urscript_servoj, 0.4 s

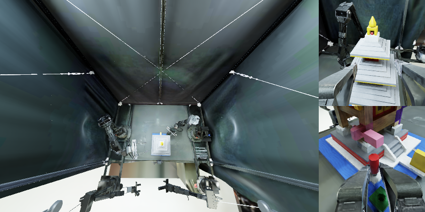R joints -25 24 51 -75 -71 15, -48 -92 48, -71 66 -25, 68 73 -1, 13. L joints -57 -20 28 92 67 -102, -166 119 382, 18 -98 -4, -98 -18 4, 60. Camera -180 15 1234, 43 -1 -90, 1 -100 1
servoj([-0.4340, 0.4212, 0.8841, -1.3153, -1.2433, 0.2585]) # right
rq_move(203) # right
servoj([-0.9906, -0.3429, 0.4971, 1.5986, 1.1712, -1.7775]) # left
rq_move(18) # left

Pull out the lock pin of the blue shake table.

servoj([-0.4828, 0.3882, 0.9183, -1.3289, -1.2970, 0.2297]) # right
rq_move(255) # right
